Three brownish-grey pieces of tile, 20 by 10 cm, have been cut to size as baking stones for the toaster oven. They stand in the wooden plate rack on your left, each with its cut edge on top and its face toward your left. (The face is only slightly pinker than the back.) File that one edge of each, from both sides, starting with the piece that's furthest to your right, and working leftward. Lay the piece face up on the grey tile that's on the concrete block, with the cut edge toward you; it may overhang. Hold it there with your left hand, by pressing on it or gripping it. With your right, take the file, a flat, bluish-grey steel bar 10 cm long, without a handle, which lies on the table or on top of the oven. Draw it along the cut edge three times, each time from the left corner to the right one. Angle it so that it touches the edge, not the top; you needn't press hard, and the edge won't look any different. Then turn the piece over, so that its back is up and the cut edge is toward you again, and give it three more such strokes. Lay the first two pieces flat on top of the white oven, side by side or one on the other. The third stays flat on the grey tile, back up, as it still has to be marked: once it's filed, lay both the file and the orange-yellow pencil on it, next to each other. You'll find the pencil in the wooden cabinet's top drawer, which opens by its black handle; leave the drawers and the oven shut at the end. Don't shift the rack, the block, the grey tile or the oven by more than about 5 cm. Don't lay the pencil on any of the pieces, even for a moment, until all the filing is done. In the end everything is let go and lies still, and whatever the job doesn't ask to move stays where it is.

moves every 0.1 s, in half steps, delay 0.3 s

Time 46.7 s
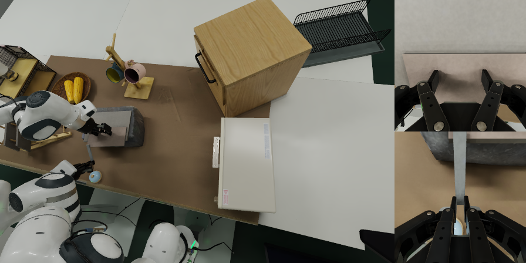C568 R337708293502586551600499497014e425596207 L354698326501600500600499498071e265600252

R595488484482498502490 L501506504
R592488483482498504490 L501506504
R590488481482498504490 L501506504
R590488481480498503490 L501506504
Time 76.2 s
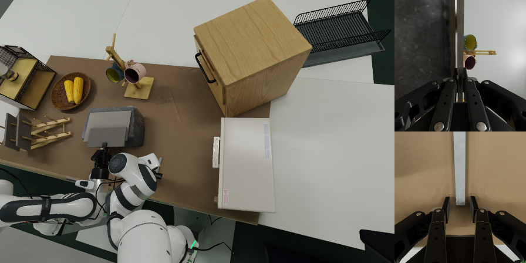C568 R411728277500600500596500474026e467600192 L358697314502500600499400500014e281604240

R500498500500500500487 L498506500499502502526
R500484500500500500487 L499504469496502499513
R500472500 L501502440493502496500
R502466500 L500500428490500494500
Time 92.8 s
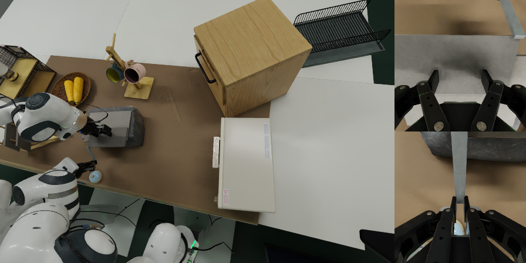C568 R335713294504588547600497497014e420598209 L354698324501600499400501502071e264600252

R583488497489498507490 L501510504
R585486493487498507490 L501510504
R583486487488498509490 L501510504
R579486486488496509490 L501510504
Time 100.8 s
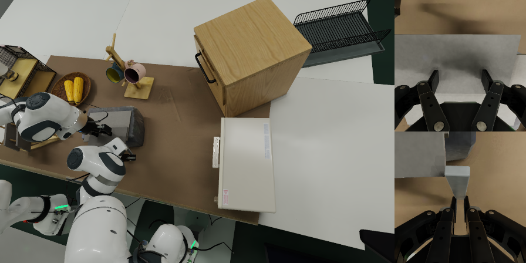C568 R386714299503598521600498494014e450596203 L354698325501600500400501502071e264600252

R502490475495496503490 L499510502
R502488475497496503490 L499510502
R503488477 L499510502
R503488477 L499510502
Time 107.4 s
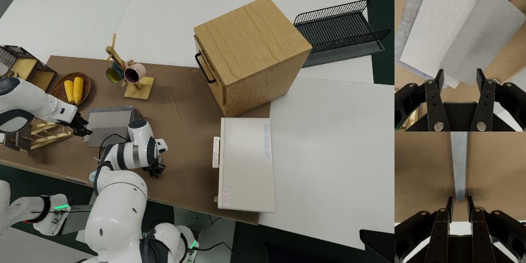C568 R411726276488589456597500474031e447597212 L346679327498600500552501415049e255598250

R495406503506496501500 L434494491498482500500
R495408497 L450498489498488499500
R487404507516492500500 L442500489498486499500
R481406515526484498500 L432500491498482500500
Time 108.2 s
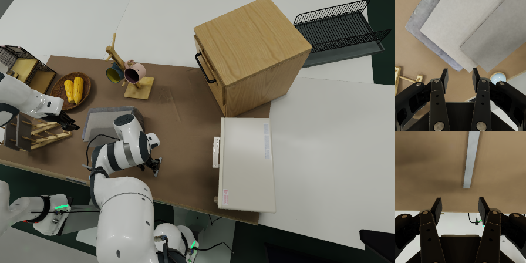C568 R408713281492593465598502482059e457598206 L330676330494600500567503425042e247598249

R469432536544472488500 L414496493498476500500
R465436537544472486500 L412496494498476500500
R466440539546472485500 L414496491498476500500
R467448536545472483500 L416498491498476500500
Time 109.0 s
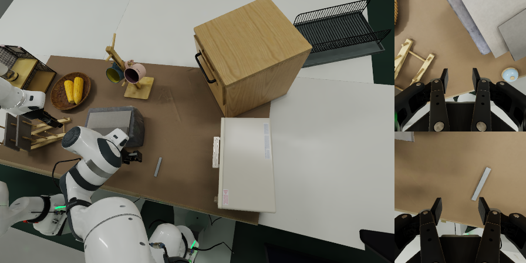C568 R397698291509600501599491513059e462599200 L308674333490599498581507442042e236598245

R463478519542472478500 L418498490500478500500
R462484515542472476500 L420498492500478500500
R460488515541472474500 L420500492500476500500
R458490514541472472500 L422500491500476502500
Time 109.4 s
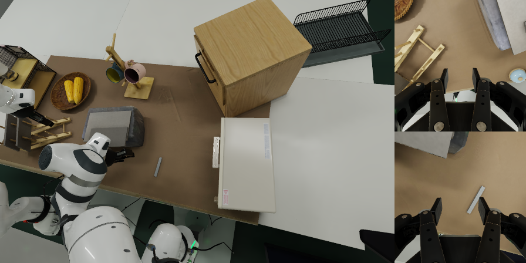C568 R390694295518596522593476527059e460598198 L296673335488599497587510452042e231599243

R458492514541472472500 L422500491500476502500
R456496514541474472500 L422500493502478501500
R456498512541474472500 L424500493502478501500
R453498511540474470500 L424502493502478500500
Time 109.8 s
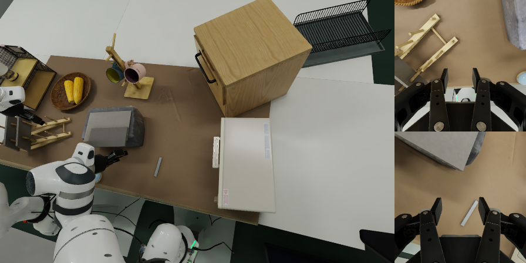C568 R384693296526586543583457535059e455597198 L284671336485599496592512463042e227600240

R451500509540476468500 L424502493502478500500
R453498509539478466500 L424502493502478500500
R455496508539480464500 L424502493502478501500
R455492508540482462500 L426502492502478501500
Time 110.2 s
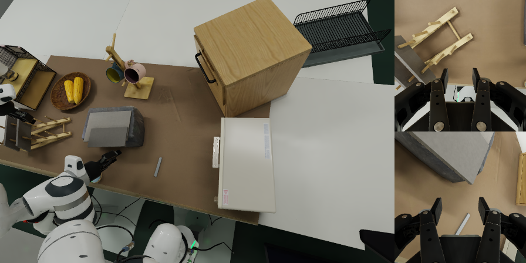C568 R377694298531572562569438538059e448596198 L273670337483598496595516474042e224601237

R453488511540484460500 L426502492502478501500
R448486514540486460500 L427502494502476501500
R444484515542488459500 L427502494502476501500
R440484516542488459500 L427502496502478501500
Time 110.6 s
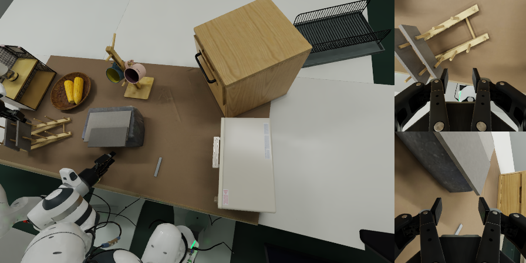C568 R371697298534555576551421534059e437595201 L261669338480598495597519486042e222602235

R438486514542490459500 L429502496502478501500
R436486515542490459500 L436510496504476501500
R436486515542492459500 L441520495505476503500
R446486531539494464500 L445530494505476503500
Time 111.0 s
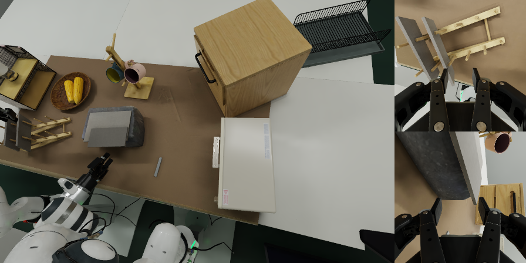C568 R365698298537534586528407524059e422597204 L249669339478597494598522498042e221602232

R457486545534494470500 L448538496505476503500
R476482557527496482500 L464550494506478501500
R491476558519498494500 L479558497506482501500
R501470555513500501500 L491560498508486500500
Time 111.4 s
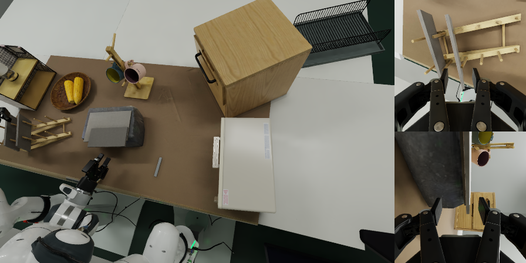C568 R358700301538509592503400508059e405602208 L237670339475596492596526513042e220603231

R501466541510500506500 L500548500508490498500
R500468535508500506500 L502542501507492496500
R499472529508498506500 L503538503505494497500
R499476529506498507500 L501536504505494497500
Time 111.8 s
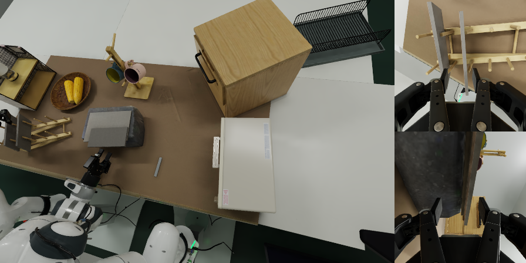C568 R358701307538502593497400503059e399606210 L233676338473596490594528521042e220603230

R499478529505498505500 L501536504505494497500
R499480529506498507500 L501536504505494497500
R497482530504496507500 L501536504506496499500
R495484530504496507500 L501536504506496499500
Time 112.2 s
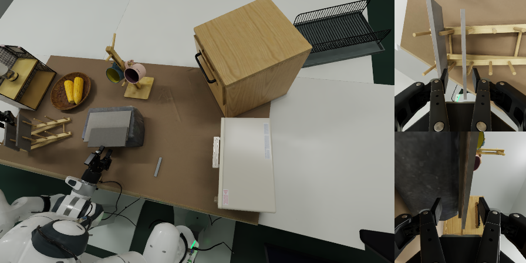C568 R359699310538501592497400502059e399606211 L233679338473596490592529525042e220603230

R494484526504496507500 L503530505505498497500
R492484520504496507500 L503524505505498497500
R491484516504496507500 L503520505505500495500
R489484513504496507500 L506518507505500495500
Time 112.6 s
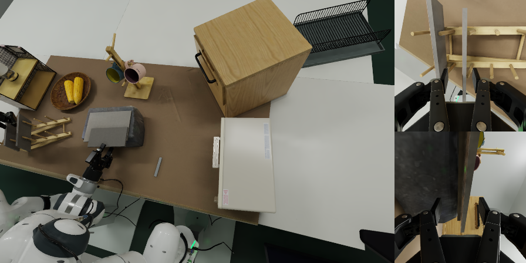C568 R360699312538500592497400501059e399606212 L232682338472595490591530528042e221603230

R491484512504498507500 L506516507505500495500
R491484512504498507500 L505516505505500495500
R492486510502498508500 L505514503
R496490507501498506500 L504510501
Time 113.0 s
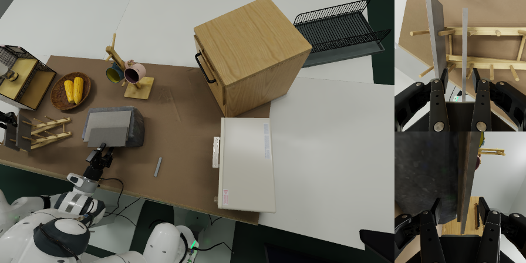C568 R360699313538500592497400501059e399606212 L232683338472596490591530529042e221603230

R498494500 L504504499
R499494496
R499496494 L501496498
R501496496 L501496498
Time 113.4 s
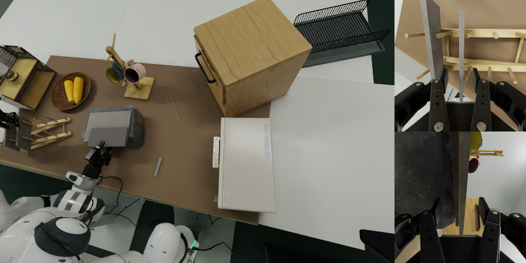C568 R359698315538499593499400500059e400606213 L232685339473596491591528529042e220603230

R503496497
R505498497
R505498497
R505500497
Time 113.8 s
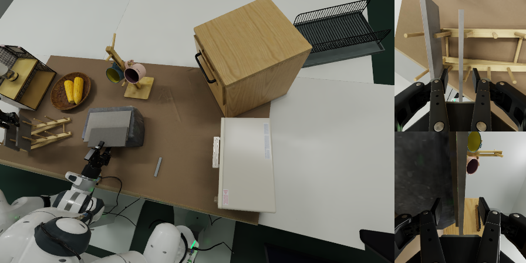C568 R358697315537500593500400500059e400606213 L233685339474596492592527529042e220603230

R505502497
R503502497
hold
hold
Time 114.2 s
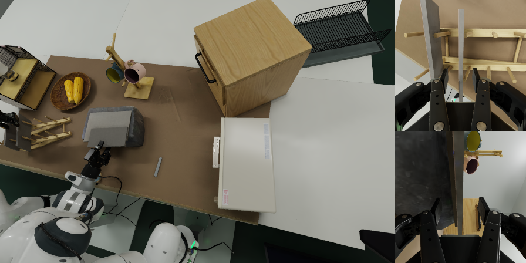C568 R359697315537500593500400500059e400605213 L233685338475596492592527529042e219603229

hold
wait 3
R500498500500500500460
R500498500500500500460
R500498500500500500460
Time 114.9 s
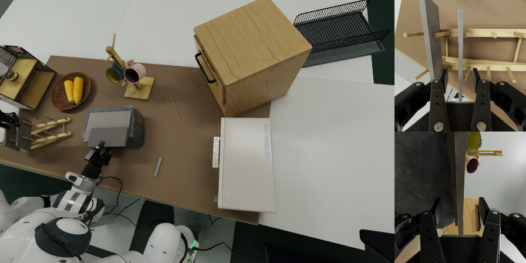C568 R359697314537500593500400500059e400605213 L233685339474596492592527529042e219603229

R500498500500500500460
R500500500500500498475
R500500500500500498482
R511472495500504498491
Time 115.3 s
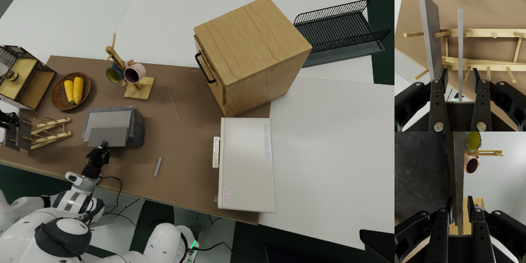C568 R359697314537500593500400500022e401605213 L233685339474596492592527529042e219603229

R523444493500508498491
R532422488500512500491
R559420480500522500491
R582428471502530500491
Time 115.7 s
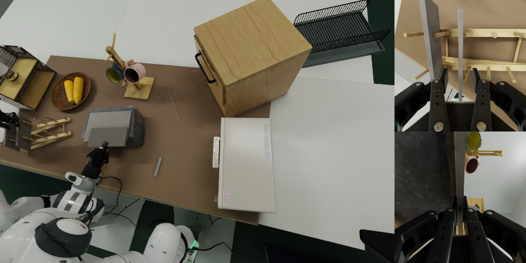C568 R359696314537500593500400500009e402605212 L233685339474596492592527529042e219603229

R599442465502534500491
R580458471503528497491
R580462471503528497491
R583460470503532497491
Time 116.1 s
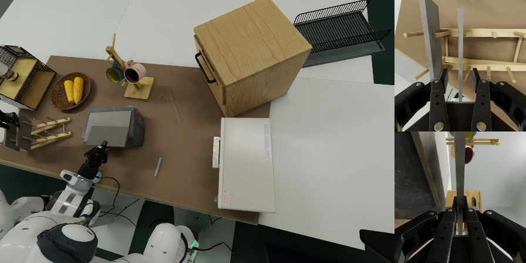C568 R366687312545501589501400501009e408601210 L233685338474596492592527529042e219603229

R593458468503536497491
R574462475501528498491
R576460472501528498491
R583458468501532498491
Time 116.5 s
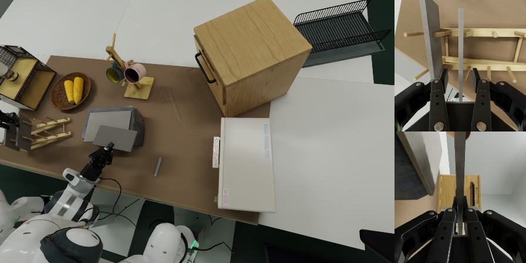C568 R377684308557501582501400501009e413599208 L233685338474596492592527529042e219603229

R594454464501536498491
R576460472501530498491
R577462470501530498491
R581460467501532498491
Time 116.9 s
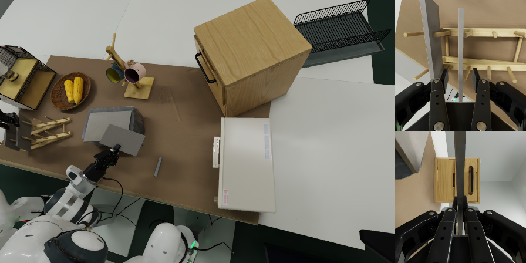C568 R388680304567501574500400501009e416598207 L233685338474596492592527529042e219603229

R592460462503536497491
R573464471501528498491
R575466468501530498491
R582466465501532498491
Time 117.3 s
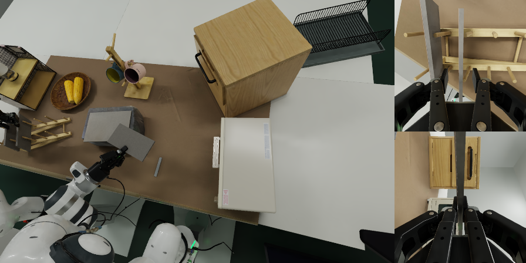C568 R399676300577501564501400501009e420597206 L233685338474596492592527529042e219603229

R591464460501536498491
R573468469501530498491
R576470466501530498491
R580470463501532498491
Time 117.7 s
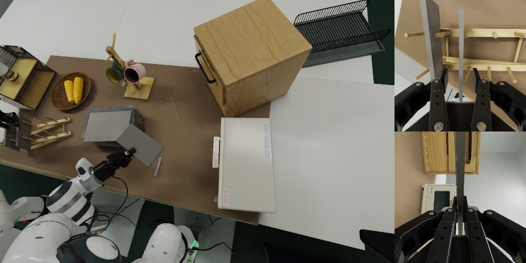C568 R410673297585501553501400501009e424596206 L233685338474596492592527529042e220603229

R591470458501536498491
R572474465501530498491
R574476464501530498491
R579476461501532498491
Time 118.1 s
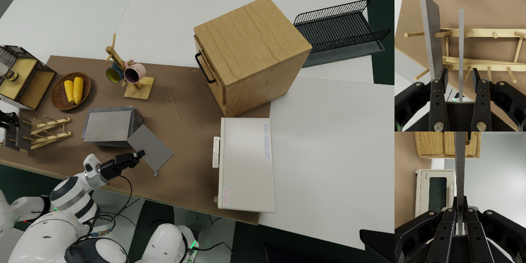C568 R422671293591501541501400501009e428596205 L233685338474596492592527529042e220603229

R589476457501536498491
R571478463503530497491
R573480462503530497491
R577482460503532497491
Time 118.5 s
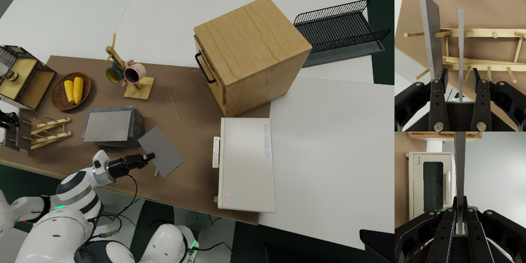C568 R433669289596501528501400501009e432595205 L233685338474596492592527529042e220603229

R586482455503536497491
R569482461505530497491
R571482461505530497491
R574482458505532497491
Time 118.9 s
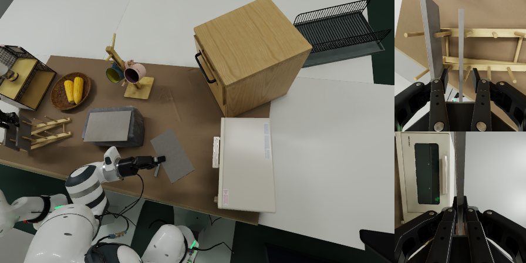C568 R445669285599501515501400502009e435595204 L233685338474596492592527529042e220603229

R584482454505536497491
R567482460505530497491
R569482459505532497491
R572480459507534494491
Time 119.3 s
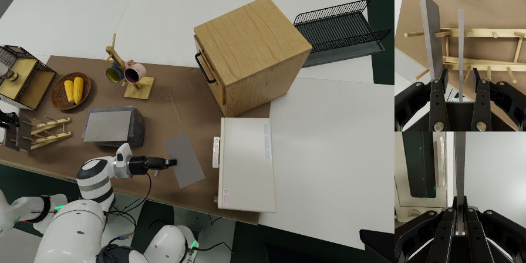C568 R458668280600501500501400503009e439595204 L233685338474596492592527529042e220603229

R582480454507536494491
R565480462505530495491
R568480464505530495491
R570478463504532493491
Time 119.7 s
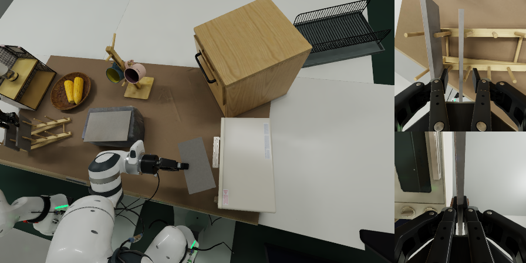C568 R468668276599502488502400503009e441595203 L233685338474596492592527529042e220603229

R581476461504534491491
R565474471504528491491
R552492478504524491491 L498512499
R538506485504520491491 L493522497
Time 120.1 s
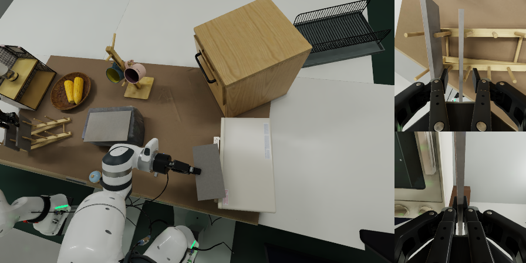C568 R479669271596503473504400502009e444595203 L233685338474596492592527529042e220603229

R531518491504516489491 L493530497
R526524496504514489491 L493534497
R520524497504512489491 L496534499
R512514499504510489491 L499528502
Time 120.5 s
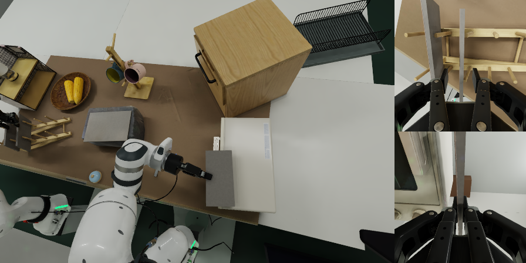C568 R487670266593504463505400502009e445595203 L232685338474596491592527530042e220603230

R504508501504508489491 L499528504506504501500
R500504502504508491491 L497530507506504501500
R499504502504508491491 L497534507506504499500
R499504502504508493491 L497536505506502499500
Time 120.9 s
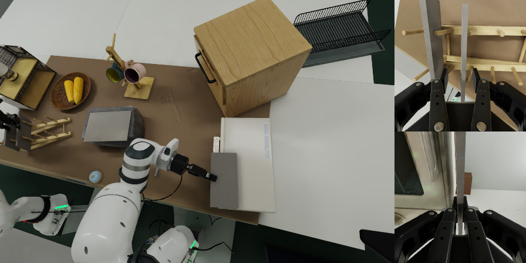C568 R491674266592503460504400502009e443595206 L231688337474596489591528530042e220603230

R499506502504508493491 L497536505506502499500
R499506502504506493491 L497534505506502499500
R499502502504506493491 L499528506506502499500
R499500502504506493491 L499522506506502499500
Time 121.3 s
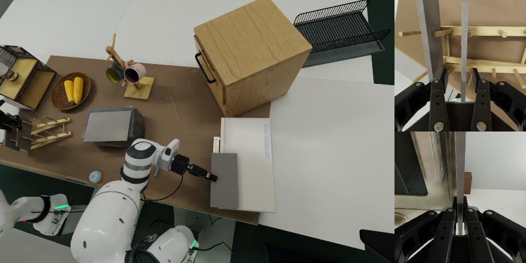C568 R491676266592502460503400502009e442596208 L230690337474596489591528529042e219603230

R499500502503506493491 L502518508506502501500
R499500502503506493491 L502516508506502501500
R499500502503506493491 L502516508506502501500
R499498502503506495491 L502516508506502499500
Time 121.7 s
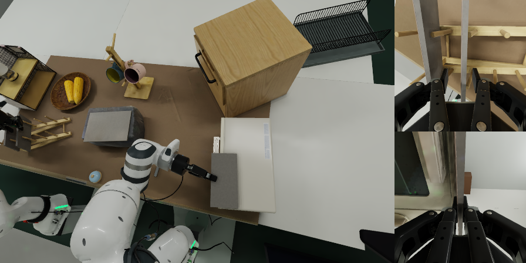C568 R491676266592502460503400502009e441596208 L230692337474596489591528529042e219603230

R499496502503506495491 L501514504
R499496504 L499510502
R499494504 L498504500
R497494505
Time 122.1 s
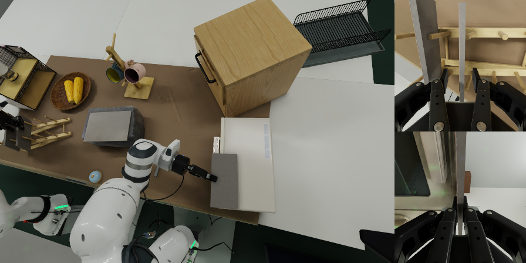C568 R491677265591500459501400501009e440596210 L230693338474596491592528529042e219603230

R497496503
R498496500
R498496499
R498498499
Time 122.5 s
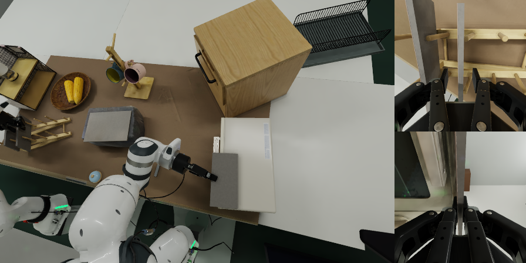C568 R491677266590500457500400500009e438596211 L230695338474596491592527529042e219603230

R498498499
R500498498
R499498496
R499498496
R499498496
R501498496
R501498496
R501498496
R501498496
R501498496
hold
R501502498500500502525 L500500498500500502460
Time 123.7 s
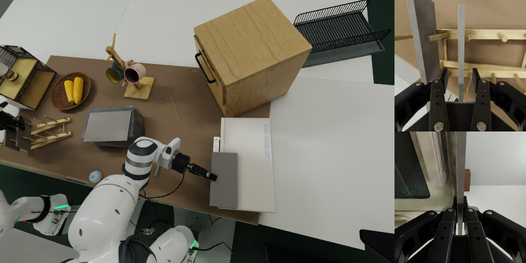C568 R491677266590499457499400500009e438596212 L230694338474596492592527529042e219603230

R500504498500500502525 L500500498500500502460
R500506498500500502525 L499500496500500500460
R500506500500500502515 L497500497500500500473
R472508502 L497500497500500500488
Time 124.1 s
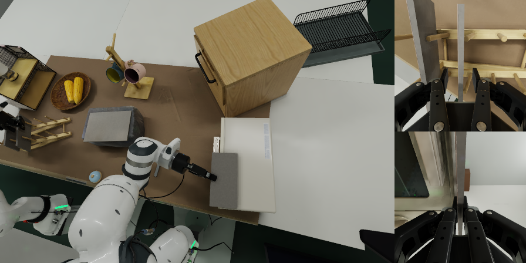C568 R491676266590499457499400500014e438596211 L230694338474596492592527529035e219603230

R444508505 L498500499500500500491
R436508507503498512500 L502470500500500500491
R439506512505498521500 L506440501500500500491
R450504514507500531500 L511412502
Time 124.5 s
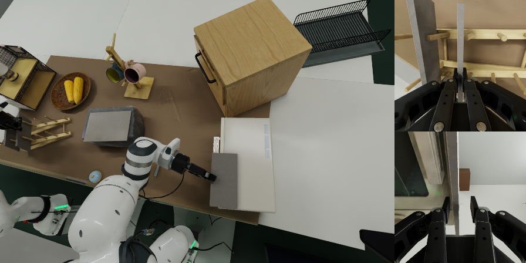C568 R489676265590500457499400500034e438596211 L230694338474596492592527529009e219603229

R458502512507500539500 L518392506
R462502513508500543500 L524384507500502498491
R462502513508498545500 L532386507
R470506513509496547500 L556406503501512496491
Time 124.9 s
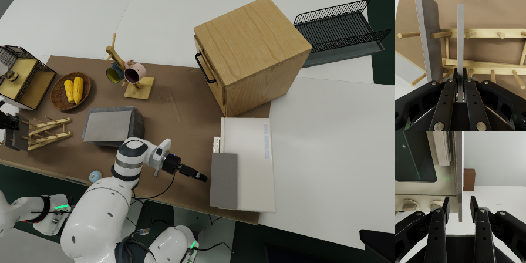C568 R481677266590507458507400498034e439596209 L231688337473596493592528529009e218604228

R476508514509494547500 L579424502505520495491
R483512514508492545500 L590440498505524495491
R489514515509492547500 L599458493507526496491
R491516516511492547500 L604468490507528496491
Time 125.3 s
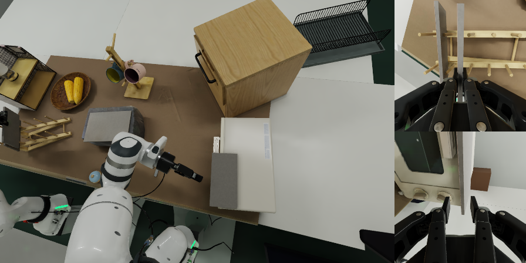C568 R477676266587525458524403493034e447596202 L234674338472596497592527529009e218604226

R495518515511492547500 L608478487509530496491
R497518515511492547500 L610488487512530497491
R499518515511492547500 L613492490514530497491
R499518513513492546500 L611494493516530496491
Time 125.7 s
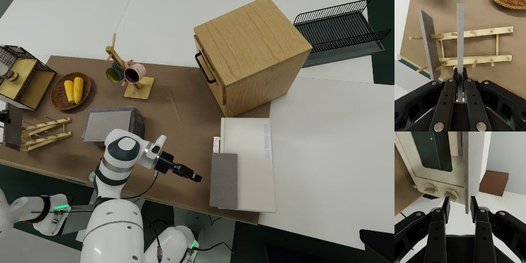C568 R475676266582542461542410490034e456597194 L247668338472596506595527518009e217605225

R499516513513492546500 L612496495516532498491
R499516513513490546500 L610496495518532500491
R499516515512490544500 L604496498519532502491
R497516515515490546500 L604496496519532504491
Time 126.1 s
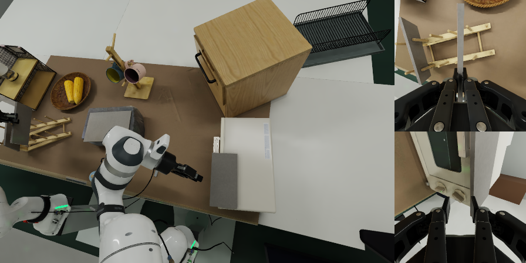C568 R475677266571561465561422487034e466601185 L264666336473595518596526504009e215606225

R497516515517490547500 L604498496520534506491
R497514513516490542500 L592498497518530506491
R497512513516488543500 L593502495520532508491
R497512513519486547500 L595504494521534510491
